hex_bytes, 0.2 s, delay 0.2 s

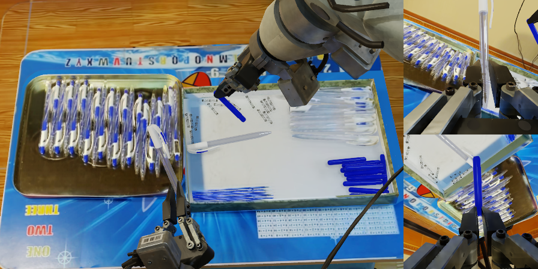R 26 758 522, -44 89 12, -49 -13 -86, 6. L -36 818 403, -5 7 100, 91 -40 8, 9. Camera 916, 0 86 51, 100 0 0

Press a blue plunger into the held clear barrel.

69A8EE8147EC6E1903FFF800800800800800800FFF
